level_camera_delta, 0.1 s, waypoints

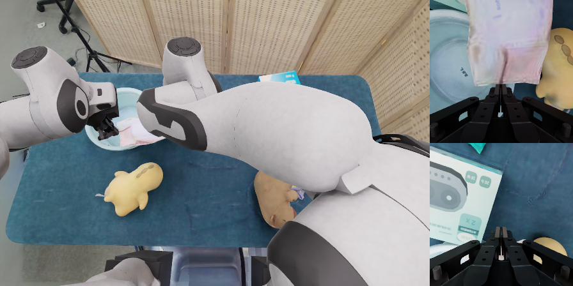R -121 688 345, -18 98 -4, 24 1 -97, 1. L -321 675 307, 9 100 -2, 25 -4 -97, 1. Camera 853, 0 93 37, 100 0 0

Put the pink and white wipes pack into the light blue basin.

R450490510497502505499 L490500530500506501499
